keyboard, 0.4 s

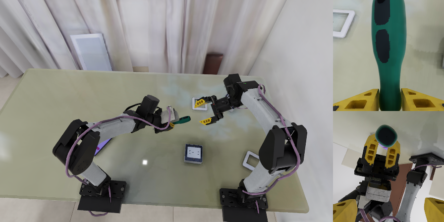R 145 675 416, -84 54 -7, 30 35 -89, 61. L 25 777 425, 74 64 21, 17 13 -98, 19. Camera 895, 0 84 54, 100 0 0

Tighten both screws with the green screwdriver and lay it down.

R> r1 s1 L> d3 r5 s14 i1 e1 l2 x19
